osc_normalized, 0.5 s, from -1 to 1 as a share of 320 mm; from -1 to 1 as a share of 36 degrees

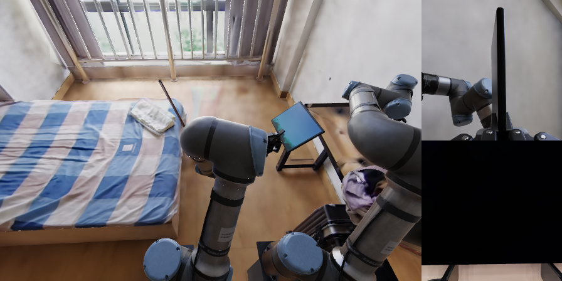R 518 -708 7, -1 0 -100, -100 9 1, 88. L 471 -279 91, 32 -71 63, 12 69 71, 9. Camera -117 76 769, 63 -4 -77, -5 -100 1

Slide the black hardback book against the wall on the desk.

[-0.014, -0.025, 0.000, 0.001, 0.001, 0.051, -1.00, 0.000, 0.000, 0.000, 0.000, 0.000, 0.000, 0.99]
